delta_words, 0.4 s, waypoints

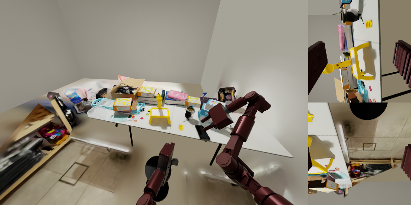R 335 478 528, -55 82 15, -26 0 -96, 77. L 102 524 375, 43 30 85, -14 95 -27, 61. Base. Camera 705, 0 50 87, 100 -1 0

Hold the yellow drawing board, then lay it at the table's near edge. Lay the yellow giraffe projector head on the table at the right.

R right 0 close 2 L right 0 tipaway 0 close 1 B520496507
